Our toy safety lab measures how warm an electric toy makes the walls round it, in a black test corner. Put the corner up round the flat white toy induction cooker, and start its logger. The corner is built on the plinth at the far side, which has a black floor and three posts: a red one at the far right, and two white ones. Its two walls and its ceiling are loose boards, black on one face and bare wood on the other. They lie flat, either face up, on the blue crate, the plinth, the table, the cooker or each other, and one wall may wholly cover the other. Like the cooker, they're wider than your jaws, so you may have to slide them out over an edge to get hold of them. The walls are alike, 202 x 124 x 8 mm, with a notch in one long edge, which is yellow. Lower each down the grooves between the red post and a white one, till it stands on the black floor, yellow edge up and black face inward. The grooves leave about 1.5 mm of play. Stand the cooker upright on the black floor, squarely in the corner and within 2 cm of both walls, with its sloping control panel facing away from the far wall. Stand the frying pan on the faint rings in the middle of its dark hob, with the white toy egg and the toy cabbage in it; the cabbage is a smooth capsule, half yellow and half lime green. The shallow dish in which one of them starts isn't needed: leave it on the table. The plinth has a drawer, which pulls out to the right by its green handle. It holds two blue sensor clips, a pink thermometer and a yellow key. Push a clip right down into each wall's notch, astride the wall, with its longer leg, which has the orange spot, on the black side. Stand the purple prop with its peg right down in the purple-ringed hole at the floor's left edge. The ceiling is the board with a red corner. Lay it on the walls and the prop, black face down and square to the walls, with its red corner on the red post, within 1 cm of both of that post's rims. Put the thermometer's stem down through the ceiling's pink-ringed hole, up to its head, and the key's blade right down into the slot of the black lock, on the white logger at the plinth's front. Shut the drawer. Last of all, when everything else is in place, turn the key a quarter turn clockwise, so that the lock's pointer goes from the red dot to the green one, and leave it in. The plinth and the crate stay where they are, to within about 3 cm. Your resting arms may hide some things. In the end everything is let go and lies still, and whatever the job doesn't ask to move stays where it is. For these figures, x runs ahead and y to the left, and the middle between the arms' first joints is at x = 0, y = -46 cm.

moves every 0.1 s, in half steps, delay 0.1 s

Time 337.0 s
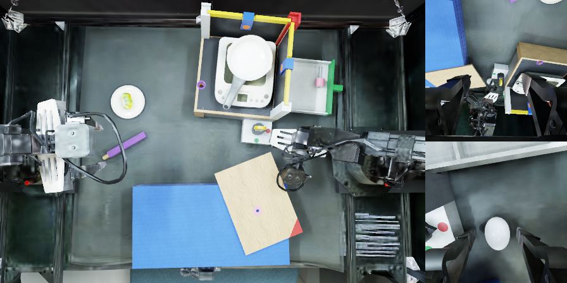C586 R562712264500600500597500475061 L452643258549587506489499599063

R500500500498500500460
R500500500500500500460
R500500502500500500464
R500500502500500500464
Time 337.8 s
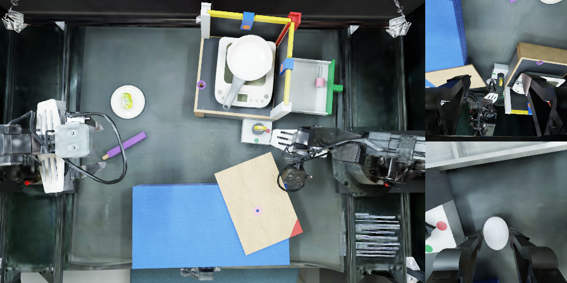C586 R563711264501600500597499476037 L452643258549587506489499599063

R492428502
R491450504
R490472502
R491488504
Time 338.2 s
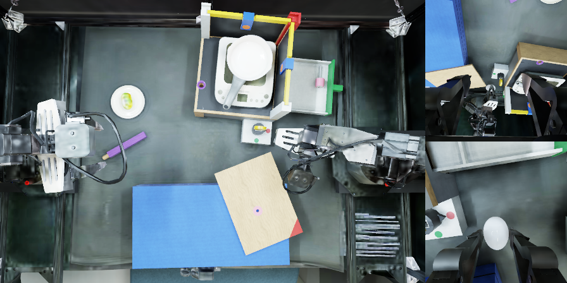C586 R564702263502600499597498476037 L452643258549587506489499599063

R489490505
R488490503
R488490503
R492494502
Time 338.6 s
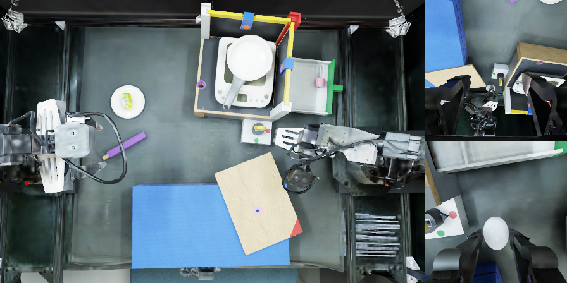C586 R563701263501600500597499476037 L452643258549587506489499599063

R496496501
hold
hold
hold
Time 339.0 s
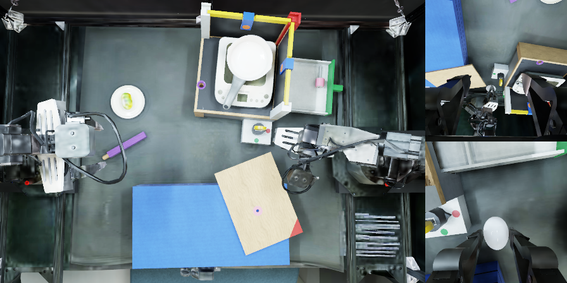C586 R563701264500600500597500476037 L452643258549587506489499599063

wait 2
R503454503502496500490
R505408505502492500490
R511378514505484497490
R517372519508476492490
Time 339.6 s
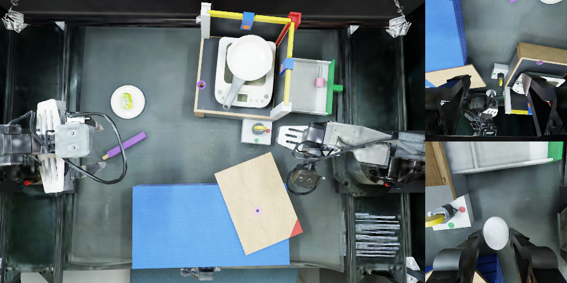C586 R563694264500600501598500478037 L452643258549587506489499599063

R514374534510472489490
R506376544510472489490
R483390559510480489490
R465402570508488490490
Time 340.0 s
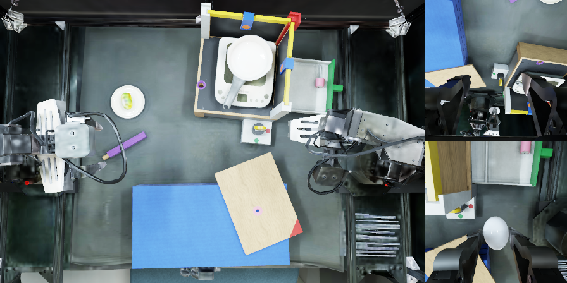C586 R564669270504600507600496496037 L452643258549587506489499599063

R451432571502500493490
R448456568501508496490
R447472564500510498490
R463484542500506498490
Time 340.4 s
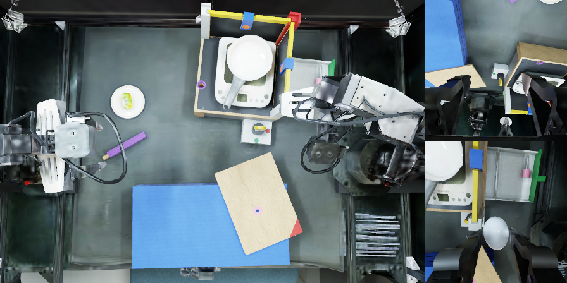C586 R556657282508599509600493496037 L452643258549587506489499599063

R464494546498510500490
R457500551498512500490
R450502565497518503490
R466502545499512502490
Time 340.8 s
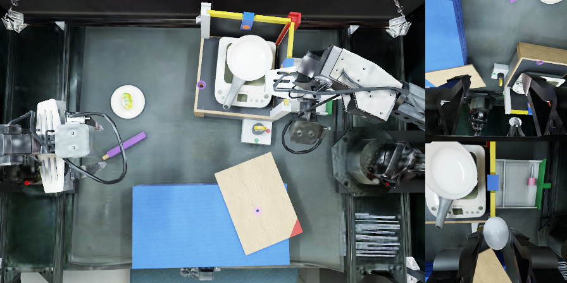C586 R549656291508599508599493490037 L452643258549587506489499599063

R466508545497514503490
R459514551497518505490
R454518565496522507490
R468512549497516505490
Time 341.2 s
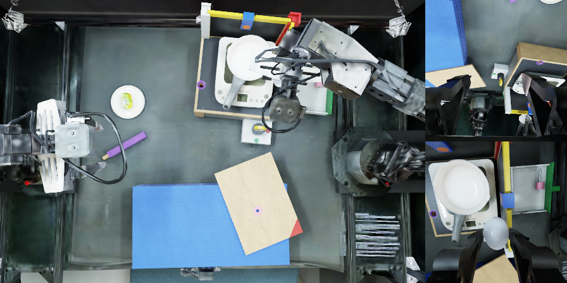C586 R542658300507600505598494481037 L452643258549587506489499599063

R470518548498518507490
R465526552498520507490
R462534563498524509490
R474522547499518506490
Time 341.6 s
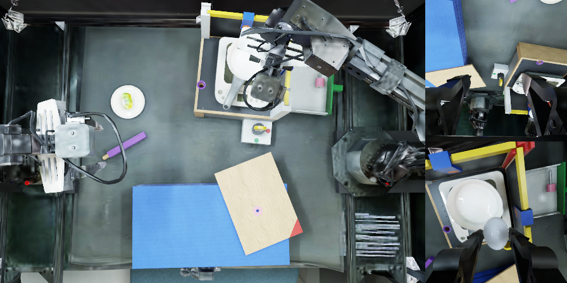C586 R537662309505600503595496469037 L452643258549587506489499599063

R479530540499516506490
R478538536498516507490
R478544538498516507490
R484538535498514507490
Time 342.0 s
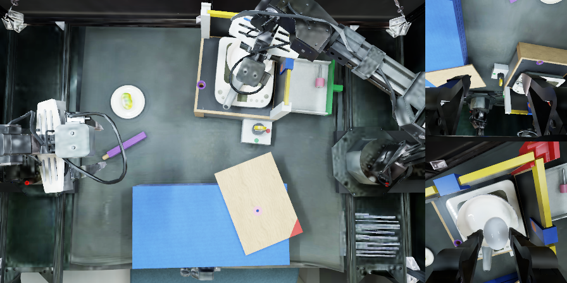C586 R533669317502600501592498460037 L452643258549587506489499599063

R489520521499508504490
R492518510
R494518501
R496516499
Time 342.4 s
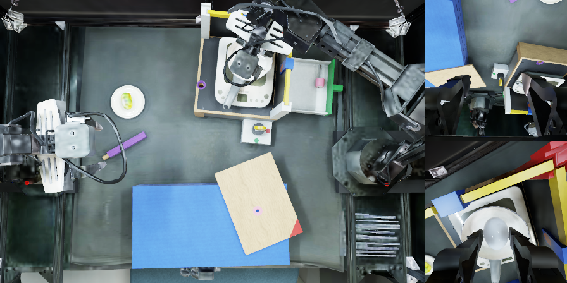C586 R531674320501600500590499456037 L452643258549587506489499599063

R501518498
R501518498
R501520496
R501518496
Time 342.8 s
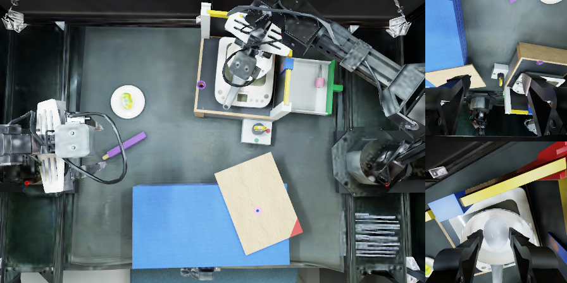C586 R531676321500600500590500456037 L452643258549587506489499599063

R503518495
R503518495
R501512496
R501506496
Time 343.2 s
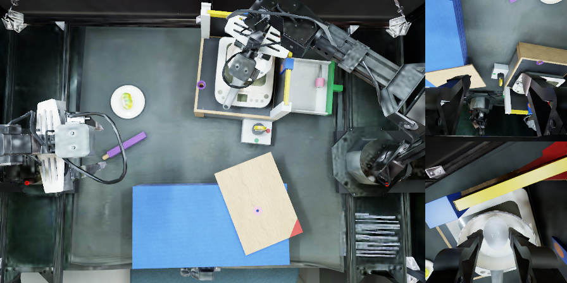C586 R531679321500600500590500456037 L452643258549587506489499599063

R501504496
R503502495
R501502496
R501500496
hold
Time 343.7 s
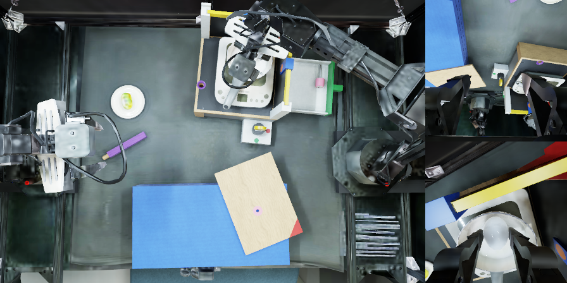C586 R531680321500600500590500456037 L452643258549587506489499599063

hold
hold
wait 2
R500498500500500502514 L496520511503514503500
R500498500500500500509 L495540522506528509500
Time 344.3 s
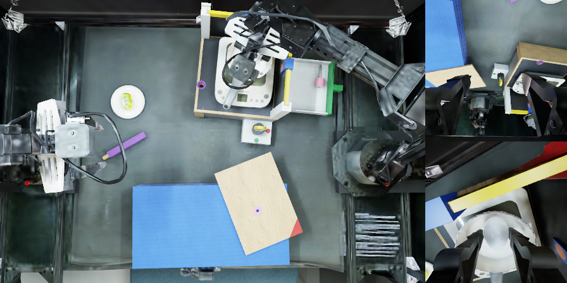C586 R531680320500600500589500455037 L452643258549587506491499600063

R500466500500500500508 L493550530507530511500
R500436500 L494548526505526511500
R499412502 L494544520505524511500
R499434504 L496530511502516508500
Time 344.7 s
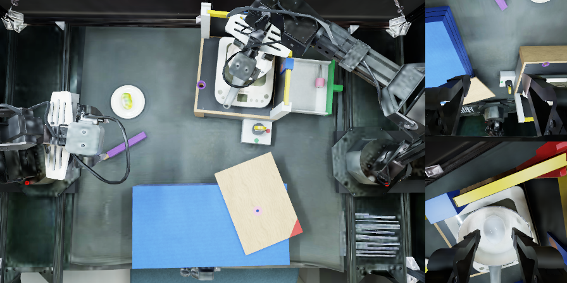C586 R531675320501600499590498455045 L451650262545589502509494599063

R505440485503508503500 L495528512502516508492
R511436467505516505500 L494532516504520507492
R516426455505522505500 L493538522504524509495
R518438438503522503500 L493538522504524509500
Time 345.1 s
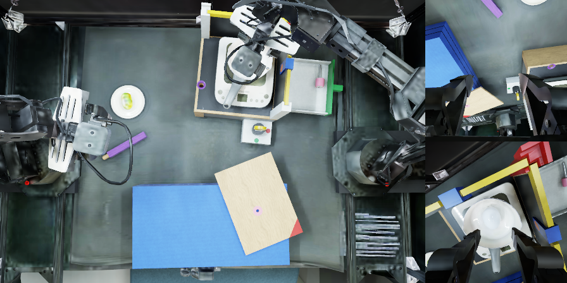C586 R533664318499600500586501449045 L450654265541591499522491597056

R520452429501524504500 L495538522504524509500
R521458425501524504500 L494538520504524509500
R514472447501516504500 L495528514502516508500
R515478443501514504500 L493528514502514508500
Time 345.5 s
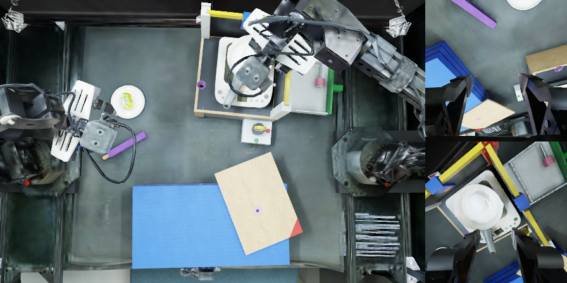C586 R537656307497600502577503436045 L449660269536593497537489592056

R520482436501520504500 L494532516502520508500
R523476423501524504500 L493536520502524510500
R513484443501514504500 L493526514502516508500
R516488445499514504500 L493526512502514508500
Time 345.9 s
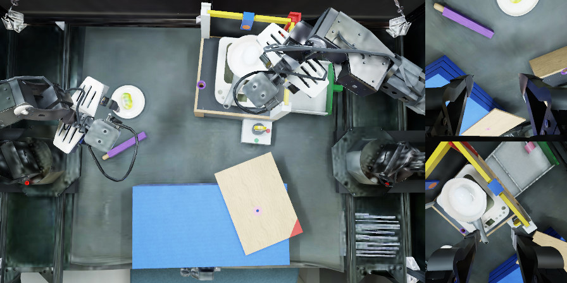C586 R540651296494600503567506426045 L448664272531595495549488586056

R522490439499520504500 L493530514504520507500
R525488424499524506500 L493534520504524509500
R515492443499514504500 L494526516501516506500
R516496445499514506500 L493526514502516508500
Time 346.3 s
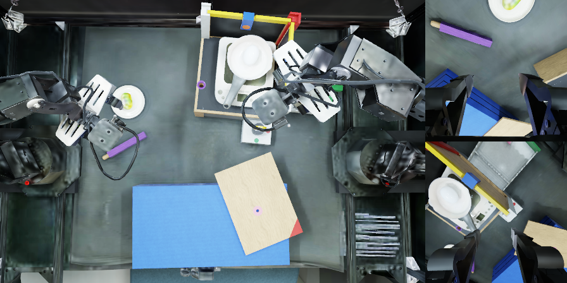C586 R545648286491600503556508418045 L448669275527596494560488579056

R522498437498518507500 L492528516502520508500
R527494424498522509500 L490534519504524509500
R516498445497514505500 L491526513502516508500
R518500446497514505500 L491526514502516508500
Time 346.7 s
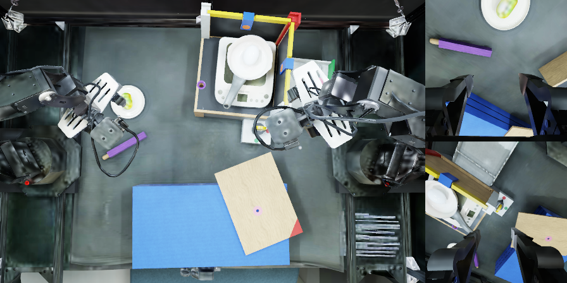C586 R549646275487599504545510411045 L447673278522597494570489571056

R523502441496518507500 L492528516502520508500
R529498425494518510500 L491532521504522507500
R518502446495512505500 L491526514501516506500
R520504446493512506500 L491526513502516508500
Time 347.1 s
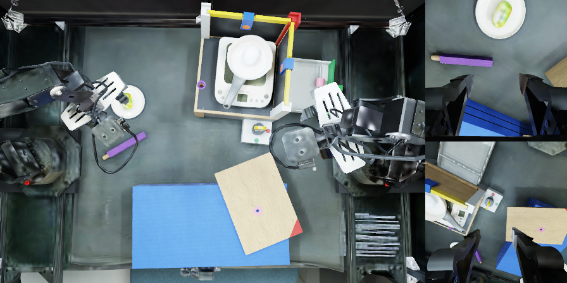C586 R554645265481598503534509406045 L446677281518598494579490561056

R525504441492516508500 L489528515504520507500
R532502427490518511500 L490532519504524509500
R520504446493510506500 L491526514501516506500
R518500448491508506500 L491528514502516508500
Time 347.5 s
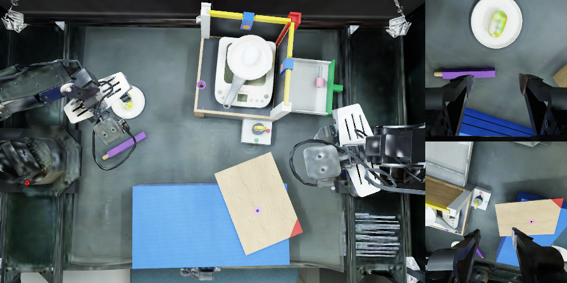C586 R560644254475597500523506403045 L446681284513599495586492550056

R523500443487512507500 L490530517504520507500
R530496427486514510500 L488536519504524509500
R518500446489506507500 L489526513501516506500
R504504474 L488536517504522507500
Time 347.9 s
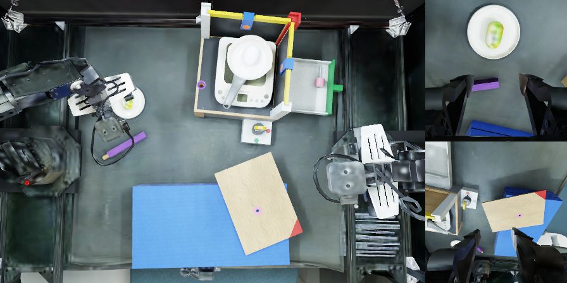C586 R565642244469595495514499401045 L445686288509600496592494539056

R495508495 L487546524504528509500
R492510500 L488540519504522509500
R490510500 L489536513502516508500
R490510500 L489534507501512506500
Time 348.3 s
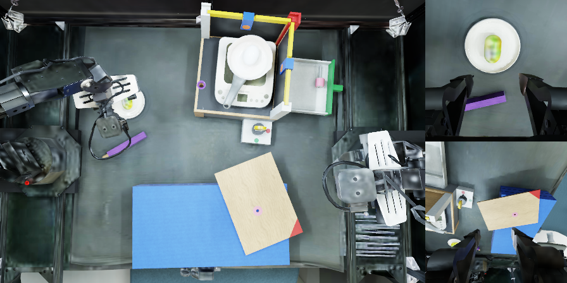C586 R566642242467594494514498401045 L444692292504600499597497525056

R490510500 L489534507501510504500
R492508500 L489530505501508504500
R494504501 L488526503499506504500
L490522502499506504500
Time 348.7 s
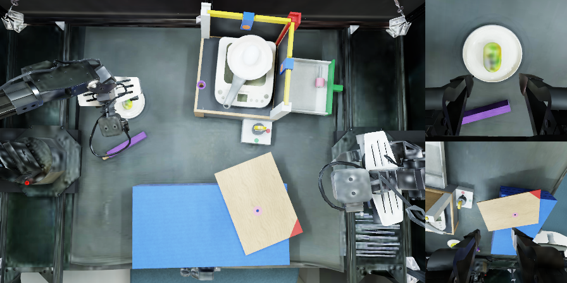C586 R565643242468595494514498401045 L444697293502600500598498519056

L490520500499506504500
L490520500500506502500
L488520501499504502500
L490514500
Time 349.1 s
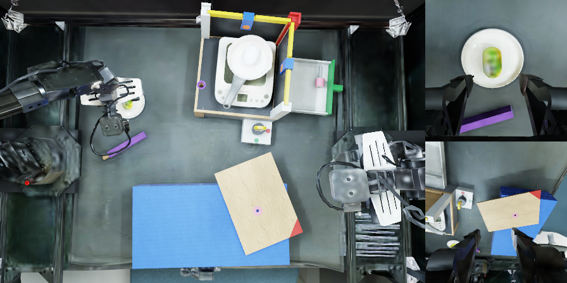C586 R565643242469595494514498401045 L444700294501600500599499515056

L489508496
L491504496
L490504494
L491502496
L491502496
L493502496
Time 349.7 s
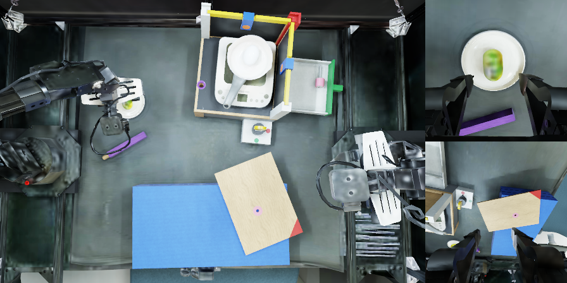C586 R565643242469595494514498401045 L443702295501600500599499515056

L493500498
L498500499
L498498500
hold
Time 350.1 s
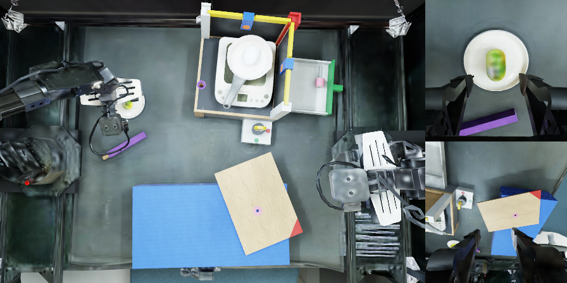C586 R565643242469595494514498401045 L442702294500600499599500515056

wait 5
L500516498
L502532500
L502544500
L500552498
L500544498
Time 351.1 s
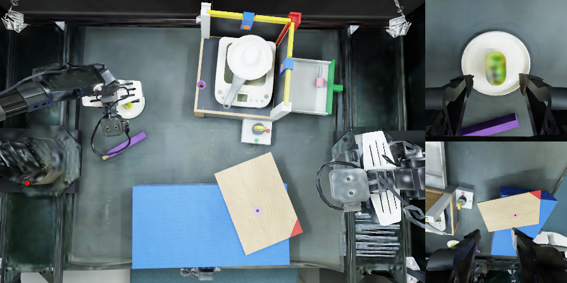C586 R565643242469595494514498401045 L442706294501600500599499515056

L500534498
L500522498
L500516498
L500512498
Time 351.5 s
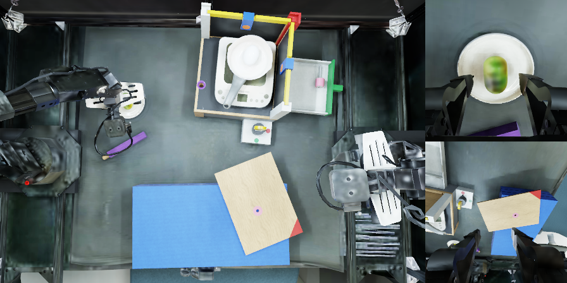C586 R565643242469595494514498401045 L443710294501600500599499515056

L499510496
L499508496
L500508498
L500506498500502502460
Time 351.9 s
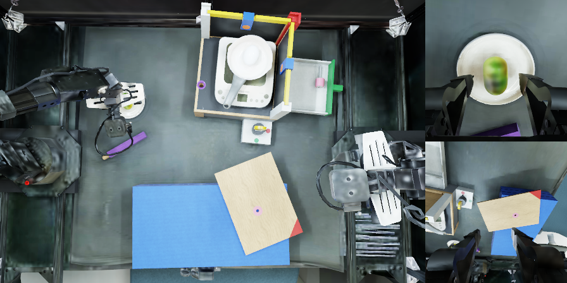C586 R565643242469595494514498401045 L442711294501600500599499515056

L500504498500502502460
L500502498500500500460
L500502498500500500471
L500502498500500500471
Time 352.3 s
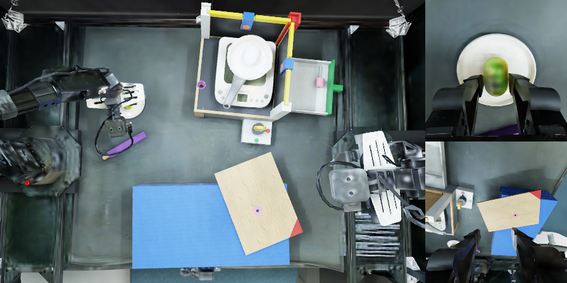C586 R565643242469595494514498401045 L442712294500600500599500515030

L500500498500500500471
L500480498
L500460498
L500442500
L510432506
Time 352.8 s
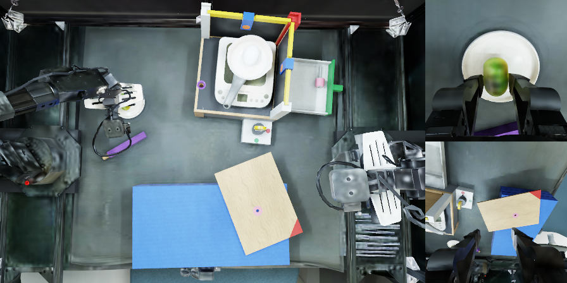C586 R565643242469595494514498401045 L441710293499600499599501515030

L513448509
L513468509
L513480509
L513482509
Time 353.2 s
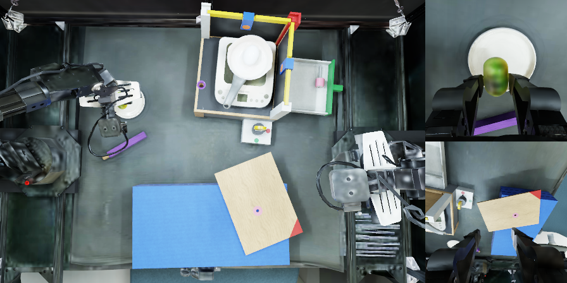C586 R565643242469595494514498401045 L441704293498600498599502515030

L513484509
L512484507
L510488506
L507492502
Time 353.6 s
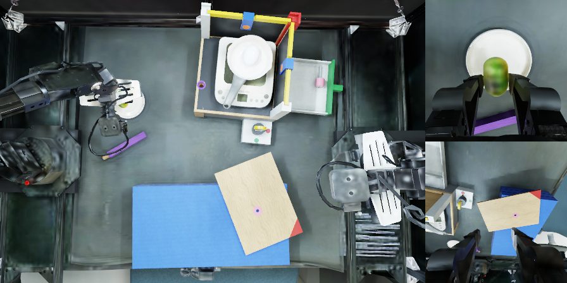C586 R565643242469595494514498401045 L442703294500600499599501515030

L502496501
hold
hold
hold
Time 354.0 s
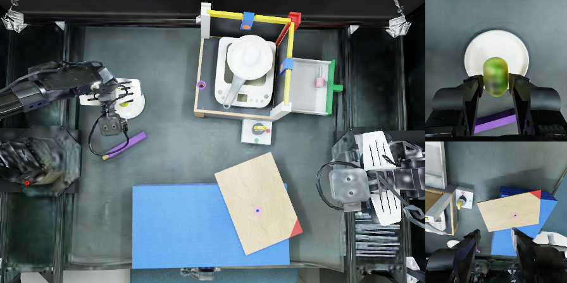C586 R565643242469595494514498401045 L442702294500600500599500515030

hold
L527466502503492497490
L553432506506484492490
L572430508509482487490
L575446511509480486490
L575460511509480486490
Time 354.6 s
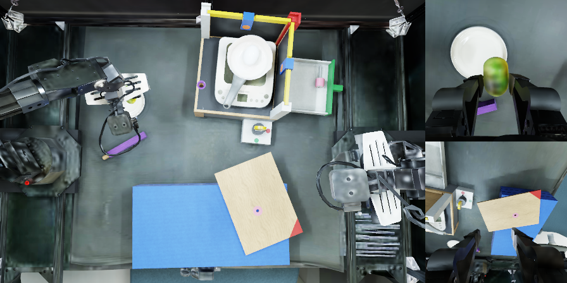C586 R565643242469595494514498401045 L451692295505600504597494524030

L575468513509478487490
L579474512509478487490
L579476514509478487490
L580476516509478487490
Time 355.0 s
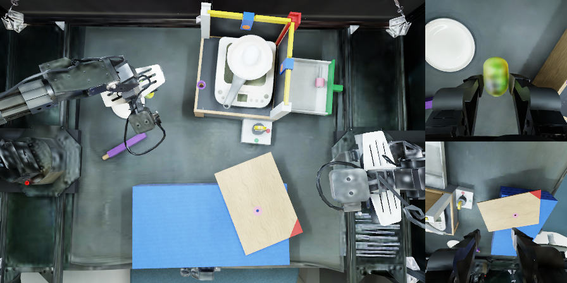C586 R565643242469595494514498401045 L465686297513599511591484538030

L580474518509478487490
L580474516509478487490
L580476516511480487490
L580476518511478487490
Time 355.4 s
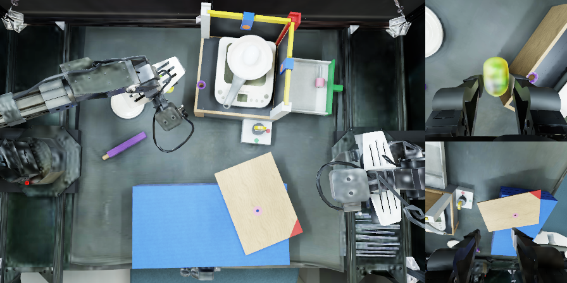C586 R565643242469595494514498401045 L477681300518597518584476548030

L580476518511478487490
L581472520511478487490
L580474518511478487490
L578474518509478487490
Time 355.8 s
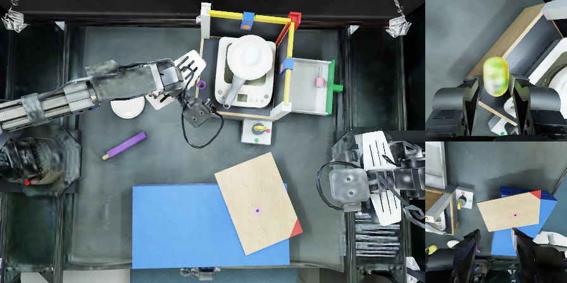C586 R565643242469595494514498401045 L492676303522593528573465559030

L579472520511478487490
L581472522511478487490
L579472520511478487490
L579474520511478485490
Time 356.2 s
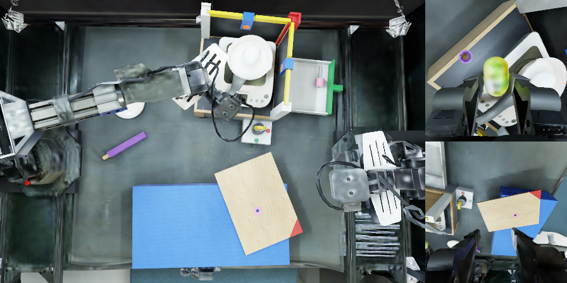C586 R565643242469595494514498401045 L506671306525590537561456566030

L581472522513478485490
L577472523513478485490
L573490520511480487490
L566504519509482487490
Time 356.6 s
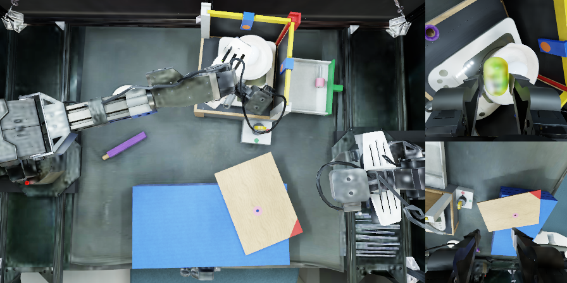C586 R565643242469595494514498401045 L519668310526585546547447571030

L556512520508484490490
L539506515506488492490
L521512509505494495490
L510514506
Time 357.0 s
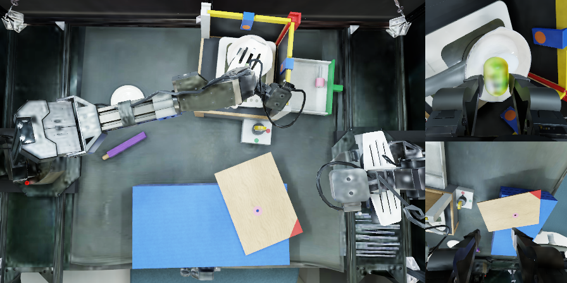C586 R565643242469595494514498401045 L527671312525582551538443573030

L505512505
L501518504
L499518502
L499520502
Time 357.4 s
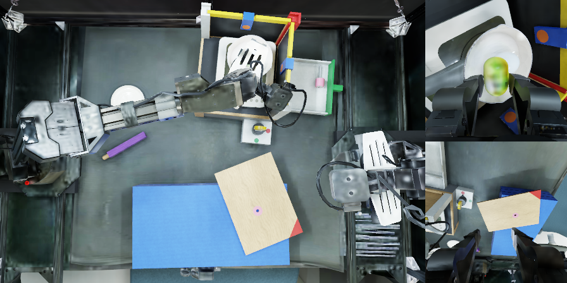C586 R565643242469595494514498401045 L528673313526581552537442573030

L500518502
L500516502
L499518502
L499514502
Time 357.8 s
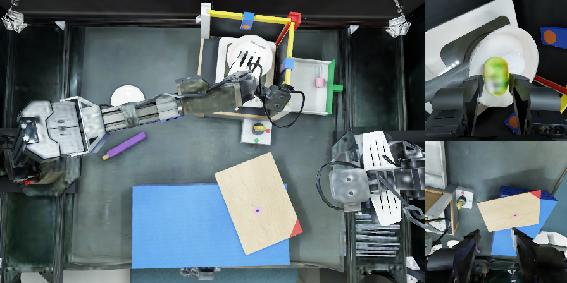C586 R565643242469595494514498401045 L528675312526581552537442573030

L499508502
L500504502
L499504502
hold
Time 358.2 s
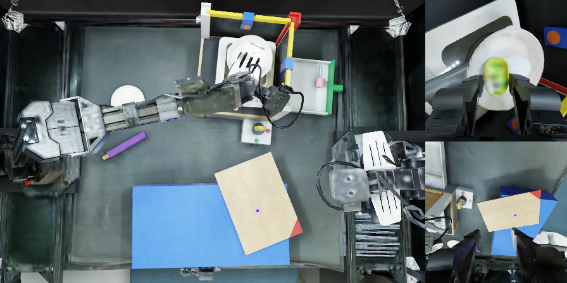C586 R565643242469595494514498401045 L528677312526581552537442572030

hold
hold
hold
hold
hold
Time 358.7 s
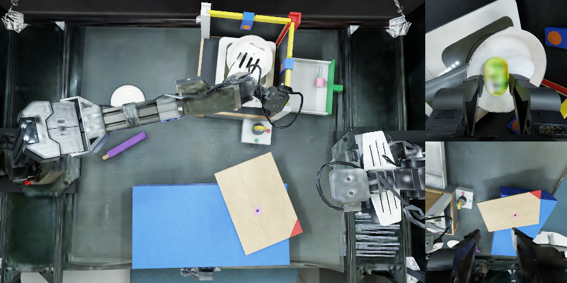C586 R565643242469595494514498401045 L528677313526581552537442572030

hold
L500498500500500500514
L500498500500500500508
L500498500500500500506
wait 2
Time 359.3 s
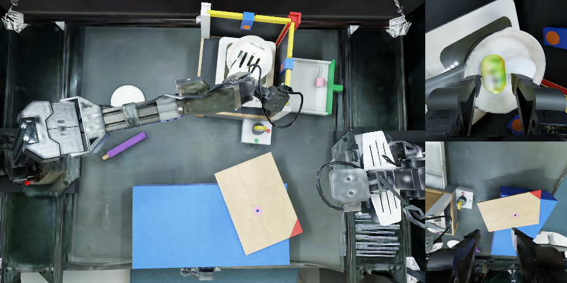C586 R565643242469595494514498401045 L528677313526581553537441572036

hold
L490462486
L484420469
L461422466495490503500
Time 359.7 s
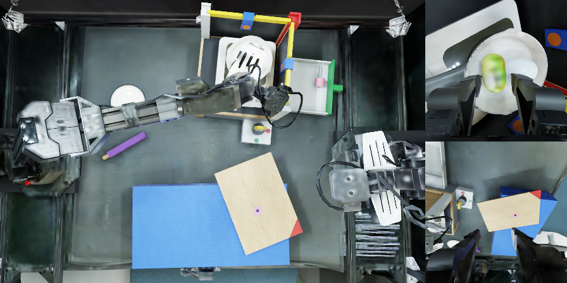C586 R565643242469595494514498401045 L527676312524582552537443573036

L446430472490480502500
L434470483484472504500
L431502488485472506500
L437518494487476507500
